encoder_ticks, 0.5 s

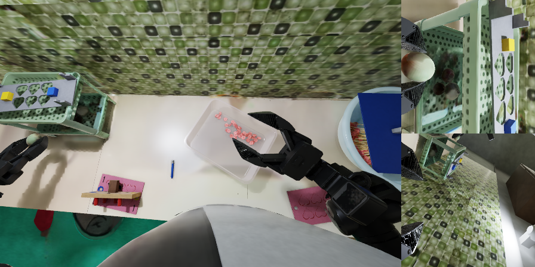R joints 35 -31 9 -120 3 -42 30, 249 -23 277, 42 89 17, 75 -45 49, 62. L joints 70 40 47 -94 57 -4 -29, 231 652 127, 85 1 -53, 1 -100 0, 41. Camera 144 44 607, 26 8 -96, 6 -100 -6
2445,1700,2154,682,2088,1565,2390,62,2849,2506,2581,982,2693,2003,1712,41

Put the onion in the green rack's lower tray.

2444,1700,2154,682,2088,1565,2390,62,2790,2559,2542,1012,2698,2025,1743,0
